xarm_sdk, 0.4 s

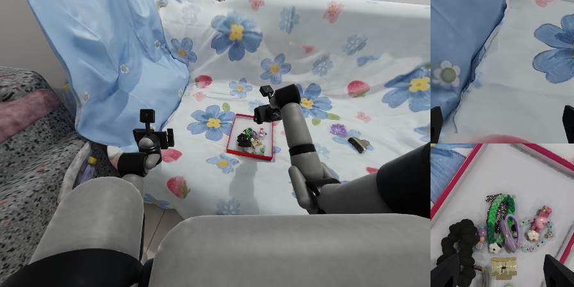R 643 -154 166, 58 17 -80, 27 -96 0, 62. L 540 272 181, 93 1 -37, 1 -100 0, 89. Base. Camera 60 62 617, 69 -1 -72, -1 -100 1
right.set_servo_cartesian([642.7, -154.1, 166.1, -179.7, -37.3, 15.6])
right.set_gripper_position(586)
left.set_servo_cartesian([540.1, 272.4, 181.1, -179.2, -68.2, -0.4])
left.set_gripper_position(838)
base.move(0.0, 0.0, 0.0)

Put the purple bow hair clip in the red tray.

right.set_servo_cartesian([614.4, -149.6, 178.6, -179.9, -40.8, 9.0])
right.set_gripper_position(828)
left.set_servo_cartesian([540.1, 272.4, 180.8, -179.2, -68.2, -0.5])
